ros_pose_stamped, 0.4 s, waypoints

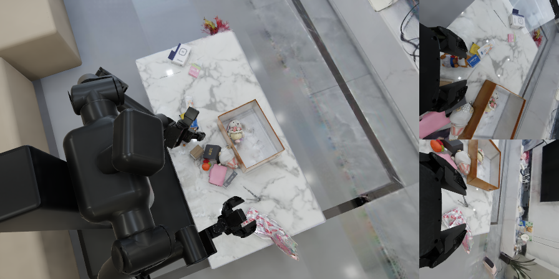R 366 -238 202, 79 9 -61, 13 -99 2, 82. L 279 208 114, 42 29 -86, 57 -82 0, 66. Camera 179 -232 1457, 11 26 -96, 93 -36 0
right_pose: {position: {x: 0.3660, y: -0.2383, z: 0.2025}, orientation: {x: -0.895, y: -0.064, z: -0.440, w: 0.018}}
right_gripper: {position: 0.0824}
left_pose: {position: {x: 0.2794, y: 0.2084, z: 0.1142}, orientation: {x: -0.920, y: -0.289, z: -0.253, w: 0.079}}
left_gripper: {position: 0.0660}

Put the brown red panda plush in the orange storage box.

left_pose: {position: {x: 0.2537, y: 0.2273, z: 0.0719}, orientation: {x: -0.911, y: -0.322, z: -0.244, w: 0.088}}
left_gripper: {position: 0.0661}
